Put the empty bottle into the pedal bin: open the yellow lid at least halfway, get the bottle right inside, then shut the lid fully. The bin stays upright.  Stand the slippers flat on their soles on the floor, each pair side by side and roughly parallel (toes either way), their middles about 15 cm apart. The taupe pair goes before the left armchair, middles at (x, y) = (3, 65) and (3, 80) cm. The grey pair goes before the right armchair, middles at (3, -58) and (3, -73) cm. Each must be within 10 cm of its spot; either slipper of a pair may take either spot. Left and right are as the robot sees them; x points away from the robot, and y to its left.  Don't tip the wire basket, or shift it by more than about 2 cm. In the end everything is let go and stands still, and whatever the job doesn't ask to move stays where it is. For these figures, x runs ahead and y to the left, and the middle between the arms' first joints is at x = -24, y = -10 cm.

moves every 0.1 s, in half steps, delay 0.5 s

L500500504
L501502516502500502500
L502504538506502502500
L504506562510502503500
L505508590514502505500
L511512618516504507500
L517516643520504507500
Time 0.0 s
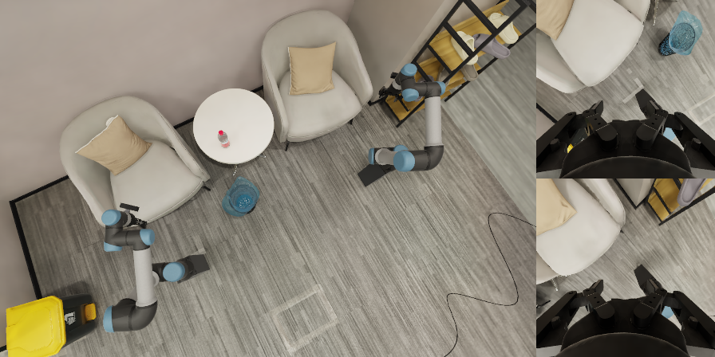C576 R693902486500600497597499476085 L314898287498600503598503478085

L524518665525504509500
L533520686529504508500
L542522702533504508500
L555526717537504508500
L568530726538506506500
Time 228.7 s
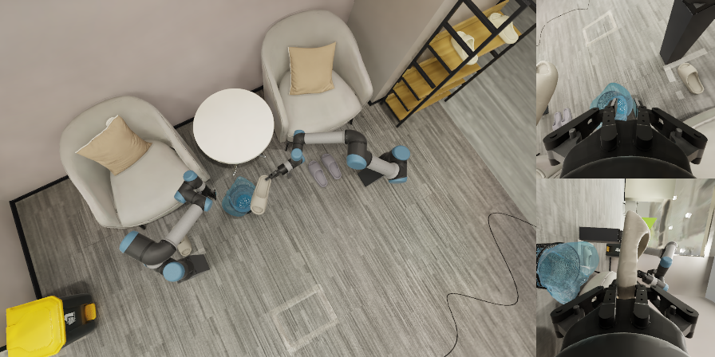C576 R496971367416506446499400492020 L408965332531589466405528486032

L698464524500516504500
L705466510500518504500
L706470496500518504500
L713472483500518504500
L711476471500518504500
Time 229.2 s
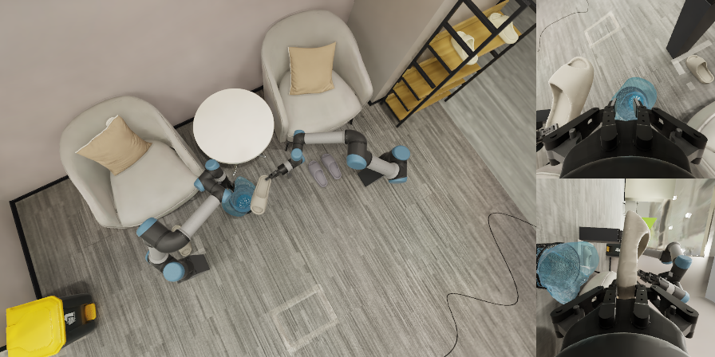C576 R496971367416506446499400492020 L439956345526590464404526495032

L690480465500516504500
L658486463500514502500
L614492467500510502500
L573498476500506502500
L541502486
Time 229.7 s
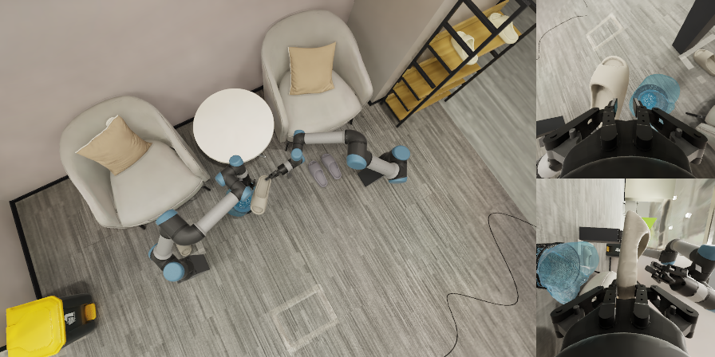C576 R496971367416506446499400492020 L472950347521590462403525505032

L521504491
L512506495
L506506498
L504506498
L502506498
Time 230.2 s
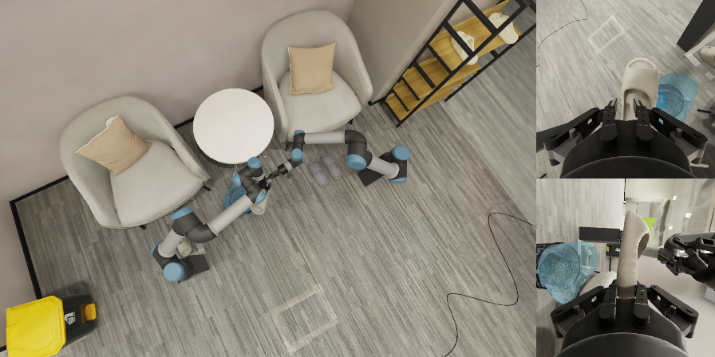C576 R496971367416506446499400492020 L493947342518591462403524511032

L500504498
hold
hold
hold
L500512498500502500500
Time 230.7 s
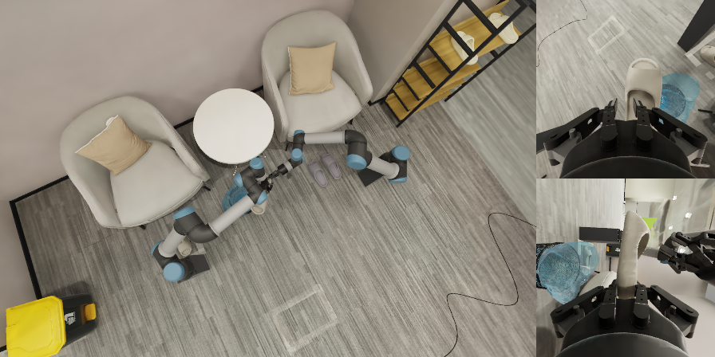C576 R496971367416506446499400492020 L495947341517591462403523511032

L504524494500504500500
L506534492500506500500
L506530492
L506534492500506500500
L506534492500506500500
L505536490500506500500
L506530492
L506530492
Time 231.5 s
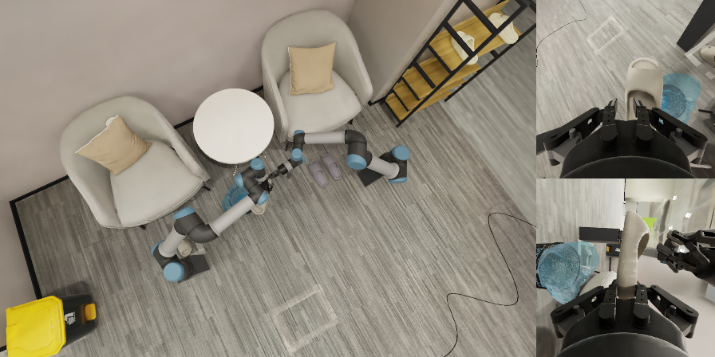C576 R496971367416506446499400492020 L496950341516591461403523512032

L506528492
L506526492
L506526492500502498500
L504524492
L504522492
